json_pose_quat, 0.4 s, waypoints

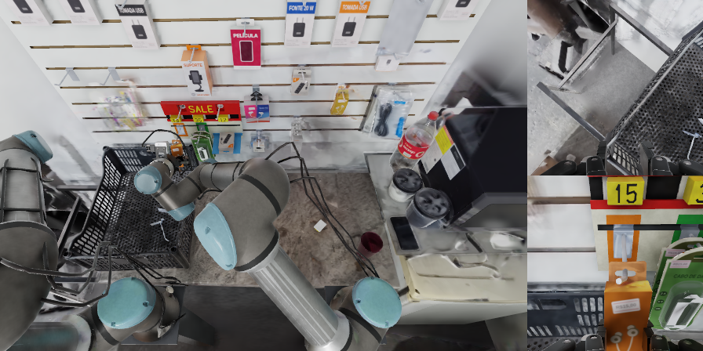R 549 308 274, 77 0 -64, 1 -100 0, 36. L 271 678 421, 7 6 -100, 64 -77 0, 37. Camera -128 -32 1162, 55 0 -83, 0 -100 0
{"right": {"position": [0.549, 0.308, 0.274], "rotation": [0.001, -0.906, -0.003, -0.424], "gripper": 0.036}, "left": {"position": [0.271, 0.678, 0.421], "rotation": [0.014, -0.939, -0.340, -0.042], "gripper": 0.037}}

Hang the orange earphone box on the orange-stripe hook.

{"right": {"position": [0.573, 0.308, 0.268], "rotation": [0.000, -0.870, -0.003, -0.493]}, "left": {"position": [0.271, 0.678, 0.420], "gripper": 0.036}}
